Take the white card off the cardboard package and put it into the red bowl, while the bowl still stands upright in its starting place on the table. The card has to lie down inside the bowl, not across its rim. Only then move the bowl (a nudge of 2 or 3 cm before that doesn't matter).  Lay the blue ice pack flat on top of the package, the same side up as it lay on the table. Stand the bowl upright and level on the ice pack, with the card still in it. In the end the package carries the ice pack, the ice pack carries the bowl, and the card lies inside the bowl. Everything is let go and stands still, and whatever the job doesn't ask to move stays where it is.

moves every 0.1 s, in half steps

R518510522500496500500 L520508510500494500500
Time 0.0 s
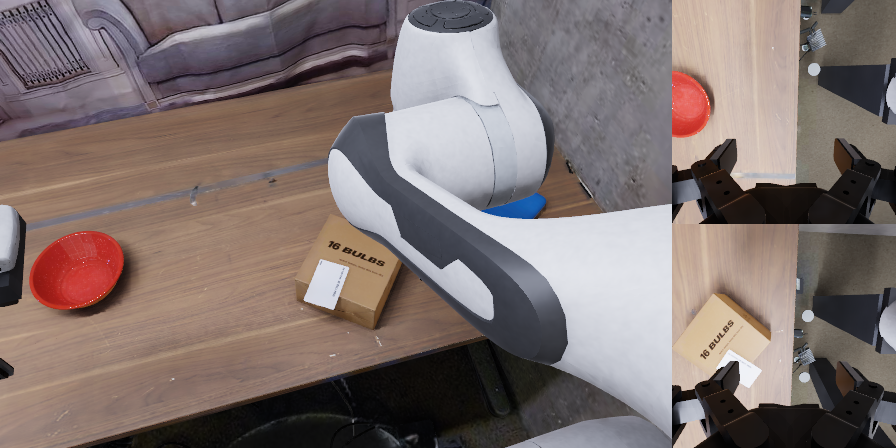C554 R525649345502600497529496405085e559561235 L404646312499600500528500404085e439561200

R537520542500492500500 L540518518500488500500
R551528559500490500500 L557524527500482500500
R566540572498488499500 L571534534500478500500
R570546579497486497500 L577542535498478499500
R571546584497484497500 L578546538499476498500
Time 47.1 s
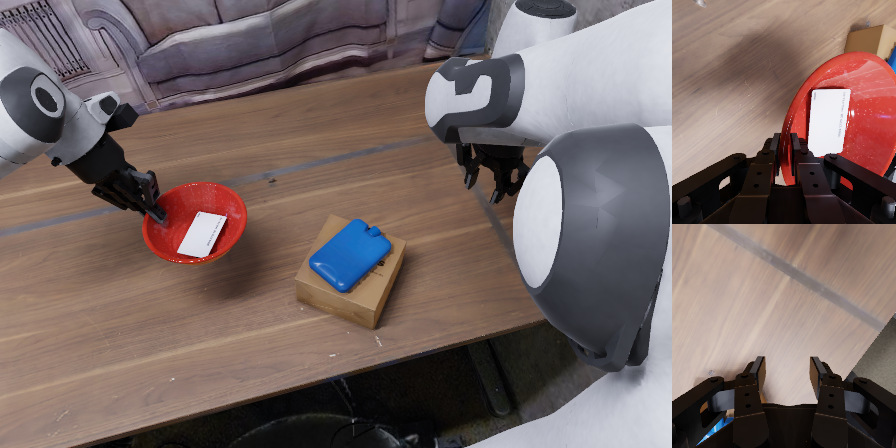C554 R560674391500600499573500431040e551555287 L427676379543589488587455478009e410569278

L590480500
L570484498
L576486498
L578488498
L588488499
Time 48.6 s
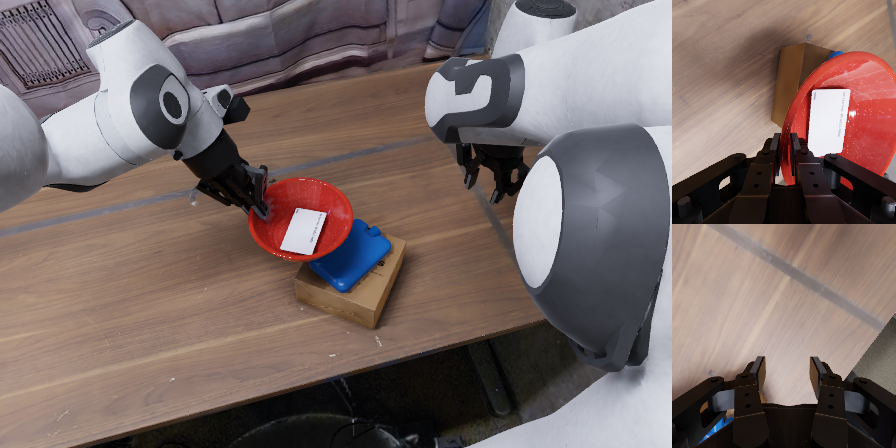C554 R560674391500600499573500431040e551555287 L469673378542590488587456478009e423567278

L575502506
L575504508
L572506509
L555508510
L547514512502498494491
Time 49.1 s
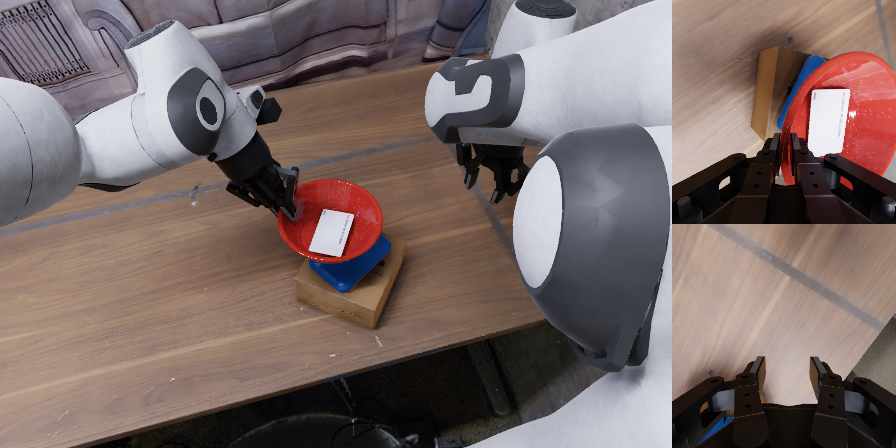C554 R560674391500600499573500431040e551555287 L480673377542590489588457478009e426567279

L538518513502496494491
L535520515502496494491
L535520515502496494491
L535518515
L535516515
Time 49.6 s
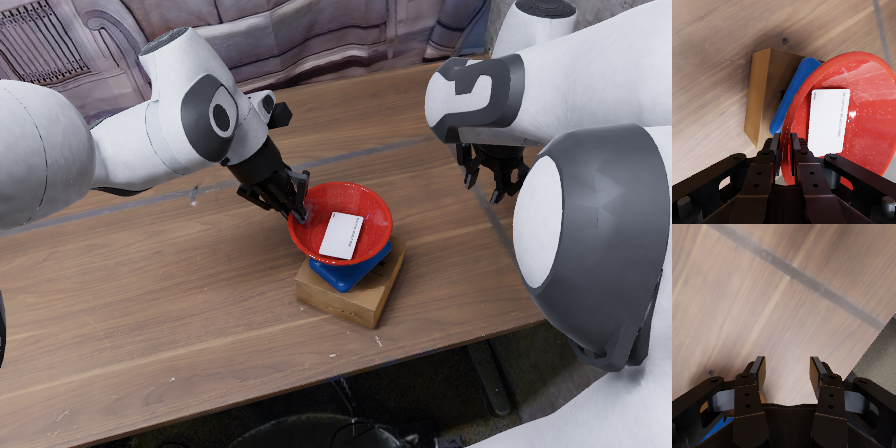C554 R560674391500600499573500431040e551555287 L484675377542590489587457478009e427568280

L535516515
L535514515
L529512515
L525510516
L518508516
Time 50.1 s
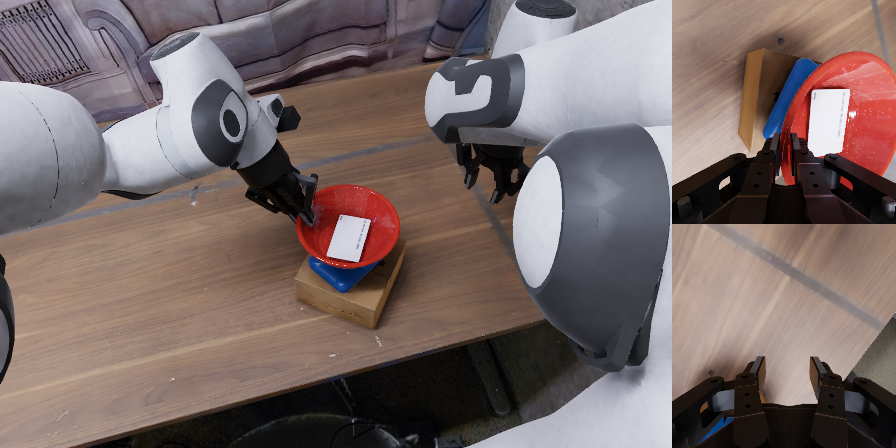C554 R560674391500600499573500431040e551555287 L487676377542590489587456479009e427569281

L516506517
L516506517
L516506517
L514506515
L511504512
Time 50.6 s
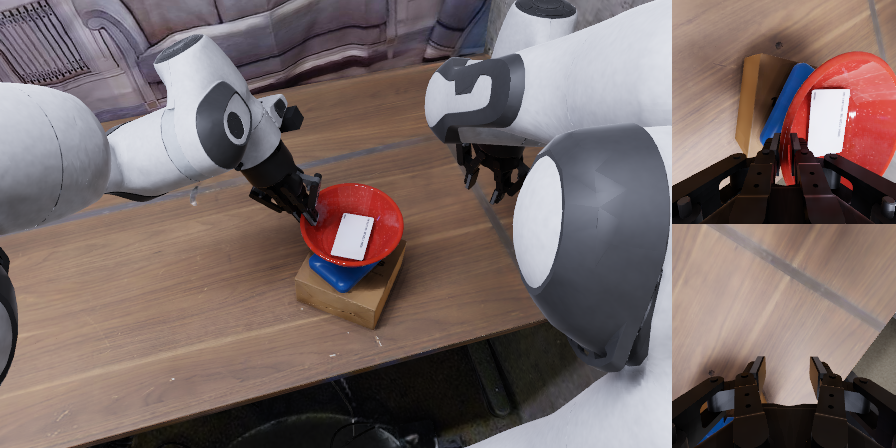C554 R560674391500600499573500431040e551555287 L489677378543590490587456479009e427570282

L503500509
L498498506
L495496503
L496496499
L497498495
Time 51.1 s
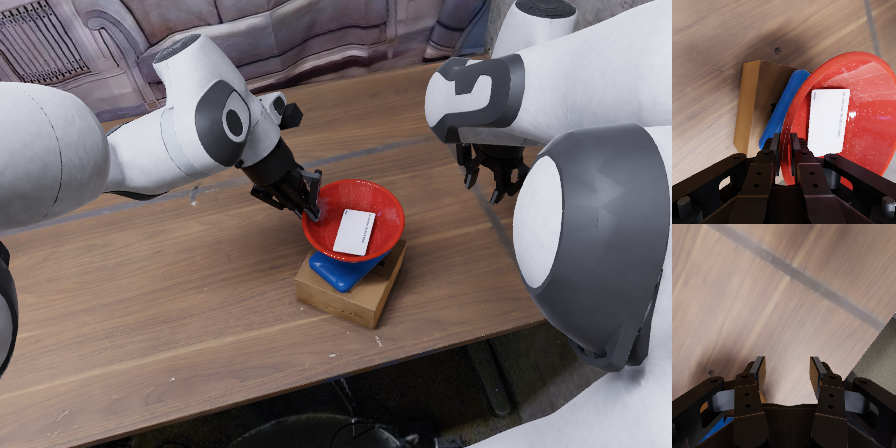C554 R560674391500600499573500431040e551555287 L489677380545589490587454480009e427571283

L500498494
L500500494
L498500493
L497500495
L497500495
L497500495
L497500495
L497500495
L497500497
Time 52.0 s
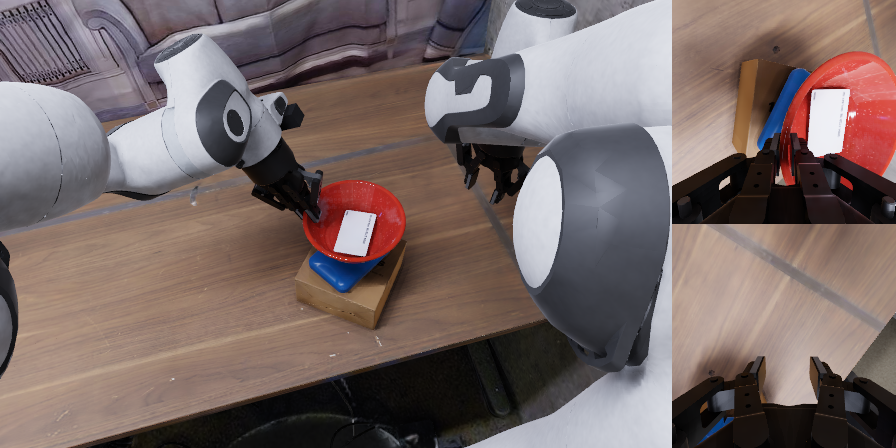C554 R560674391500600499573500431040e551555287 L489677379545589490587454480009e427571283

L497500497
L497500497
L497500497
L497500497
L497512497
L497520497
L498526499
L497528503
L500528508
L501528511
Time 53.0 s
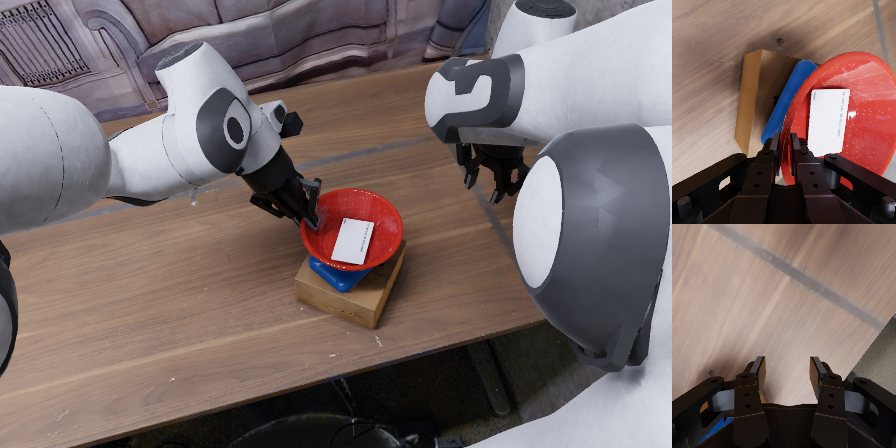C554 R560674391500600499573500431040e551555287 L488680377544589488587455480009e426571283

L504530514
L506534514
L506532516
L506528516
L505522518
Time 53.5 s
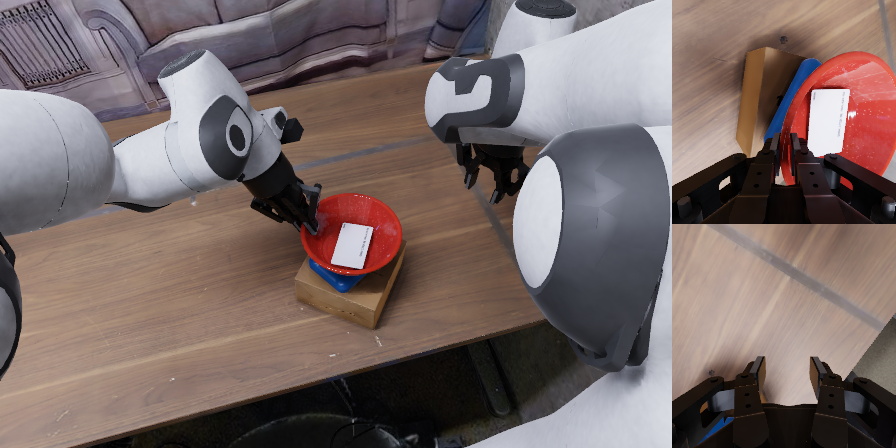C554 R560674391500600500573500431040e551555287 L488682377543589488587455480009e427571284

L505518518
L505514518
L506514514
L505510512
L503504509
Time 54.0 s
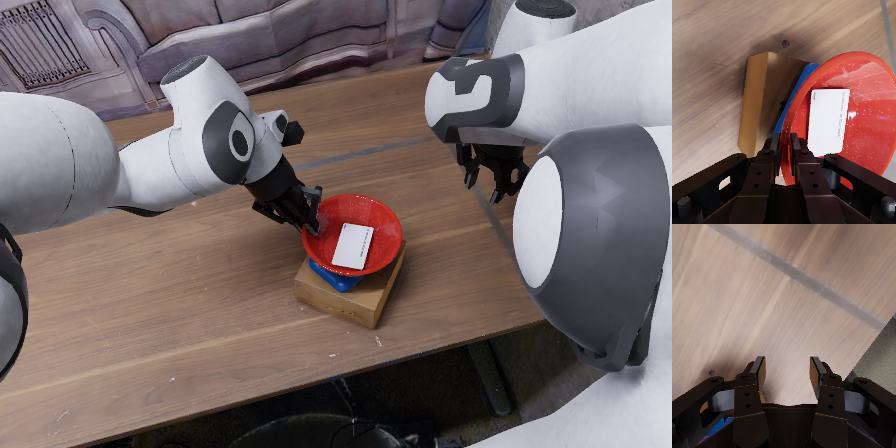C554 R560674391500600500573500431040e551555287 L489685378544589490587455479009e427572285

L502498507
L501498504
hold
hold
hold
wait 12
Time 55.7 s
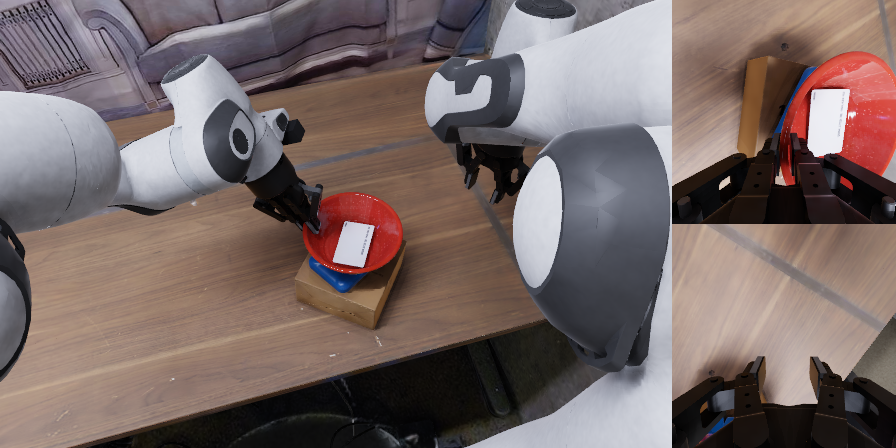C554 R560674391500600500573500431040e551555287 L489685379544589490587455479009e426573286

L500498500500500500536
L500498500500500500536
L500498500500500500536
L501498498500500500525
L499500498500500500513
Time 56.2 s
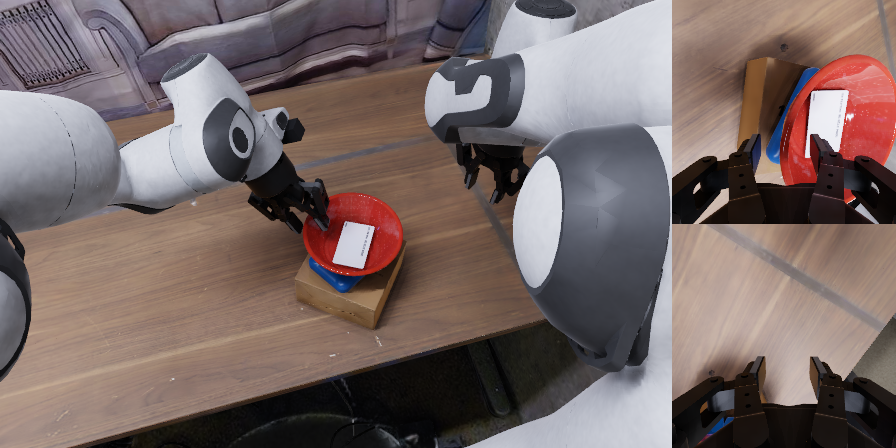C554 R560674391500600500573500431040e551555287 L489684379544589490587455479044e426573286

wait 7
L490478499
L480456503
L474416505
L469382507
L475366505
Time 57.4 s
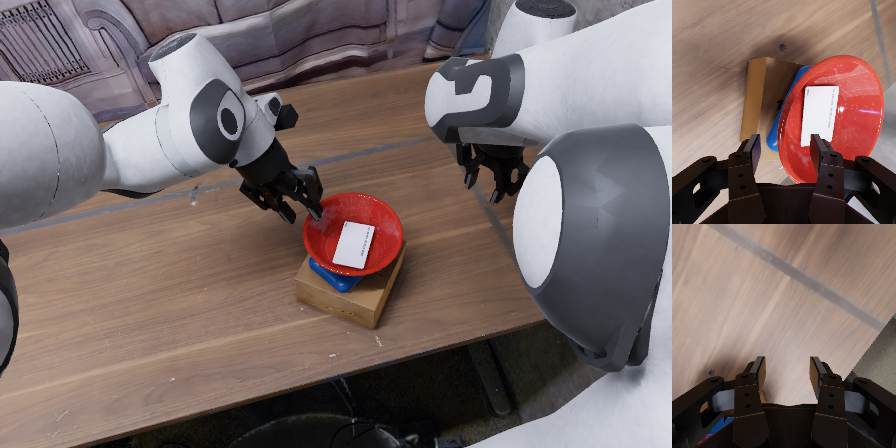C554 R560674391500600500573500431040e551555287 L486675380544589489587455478045e426570283

L484362504
L494404500
L501446498
L502482499496494499500
L502500501494494498500
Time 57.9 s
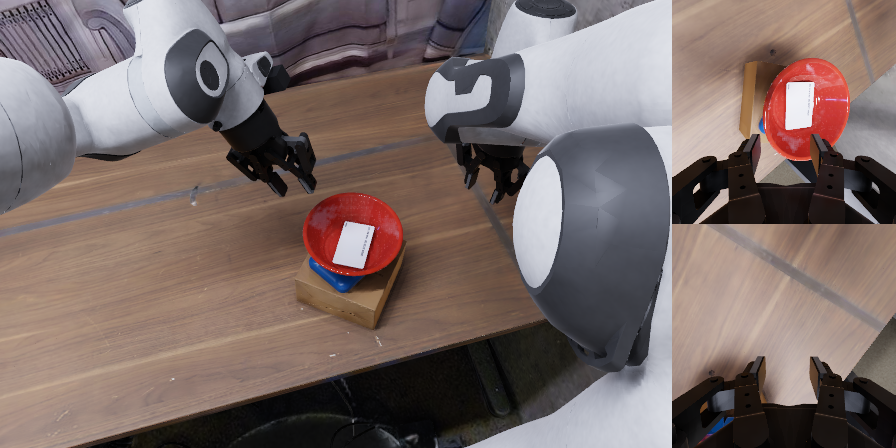C554 R560674391500600500573500431040e551555287 L484660380543590490587456476045e427566276

L502504501494494498500
L503504503497494497500
L505504506497494497500
L505504506
L503504505
